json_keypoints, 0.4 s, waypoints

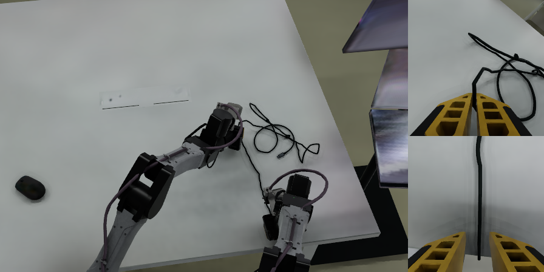R 156 -275 29, 24 5 -97, 13 -99 -2, 24. L 493 -217 45, 62 -57 -55, -54 -81 22, 3. Camera -396 1 1326, 56 -7 -82, -13 -99 0
{"right": {"points": [127.9, -280.6, 145.0, 153.7, -253.1, 28.9, 159.3, -297.1, 28.2]}, "left": {"points": [418.9, -149.1, 110.8, 486.7, -226.4, 47.9, 499.2, -207.9, 42.8]}}

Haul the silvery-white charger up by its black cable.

{"right": {"points": [130.5, -280.1, 127.8, 156.3, -254.9, 11.3, 161.4, -298.2, 11.2]}, "left": {"points": [419.0, -149.2, 110.9, 487.6, -225.2, 47.6, 498.5, -209.1, 43.2]}}
